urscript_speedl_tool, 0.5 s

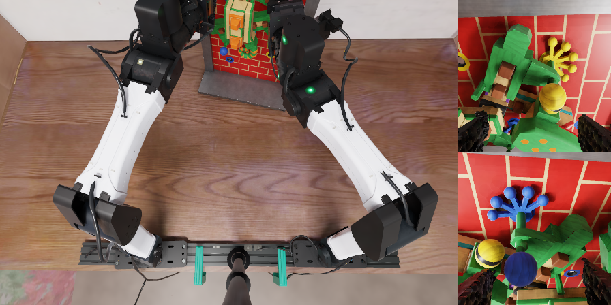R 105 465 501, -6 7 100, 11 99 -7, 62. L -39 409 509, 41 5 91, 5 -100 3, 61. Camera 873, -1 94 34, 100 1 0

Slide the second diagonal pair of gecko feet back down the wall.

speedl(in_tool([0.007, 0.012, -0.060, 0.00, 0.01, -0.01]), a=5) # right
rq_move(85) # right
speedl(in_tool([0.000, 0.000, 0.000, 0.00, 0.00, 0.00]), a=5) # left
rq_move(85) # left
